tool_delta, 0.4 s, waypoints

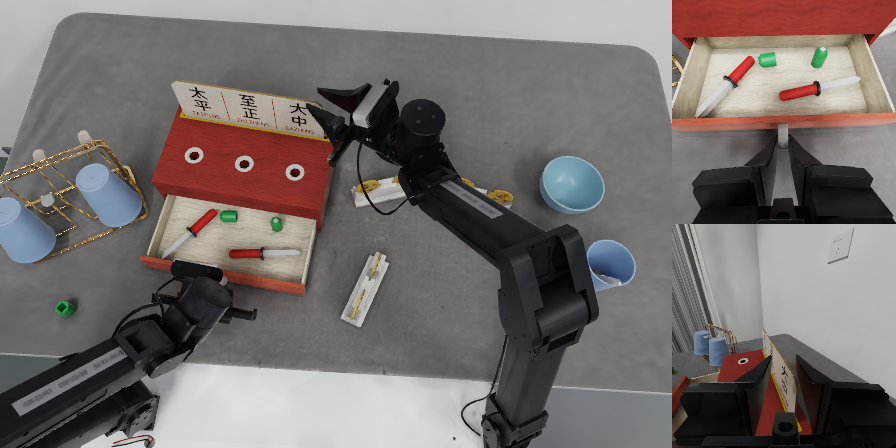R -13 638 479, -85 2 53, 53 -1 85, 33. L -189 840 219, 10 79 60, 99 0 -17, 12. Camera 876, 2 92 38, 100 -2 0

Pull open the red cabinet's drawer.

R500500500500500500502 L485499488500499499488
